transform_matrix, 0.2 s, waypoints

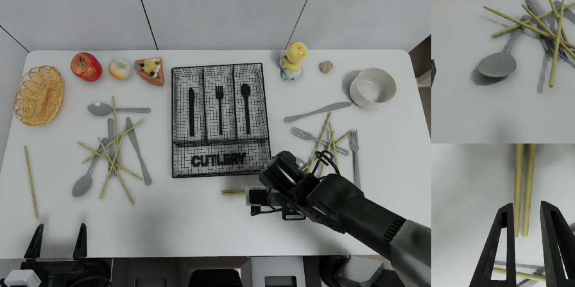R 207 -175 44, 18 0 -98, 98 2 18, 14. L 129 336 96, 99 -1 -11, 0 -100 8, 92. Camera 147 1 699, 27 -1 -96, -2 -100 1
right matrix: -0.018 0.983 0.185 0.207 1.000 0.019 -0.002 -0.175 -0.005 0.184 -0.983 0.044; gripper: 0.014
left matrix: 0.115 -0.001 0.993 0.129 0.084 -0.996 -0.011 0.336 0.990 0.085 -0.115 0.096; gripper: 0.092

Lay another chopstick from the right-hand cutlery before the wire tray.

right matrix: -0.036 0.983 0.178 0.210 0.999 0.039 -0.010 -0.176 -0.017 0.178 -0.984 0.044
